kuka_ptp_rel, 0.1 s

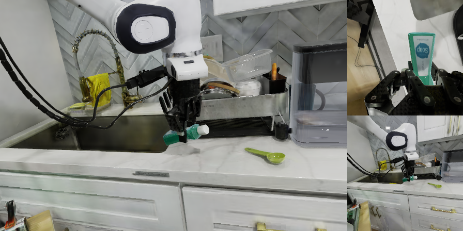R joints -9 -5 -3 -132 10 129 53, 499 -75 77, 3 12 -99, 93 35 7, 37. Camera 191 -502 312, 51 80 -32, 81 -57 -13

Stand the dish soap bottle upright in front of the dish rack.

PTP_REL {A1 -0.05, A2 -1.29, A3 0.78, A4 -1.40, A5 -3.71, A6 2.62, A7 2.02}
GRIP(0.0)
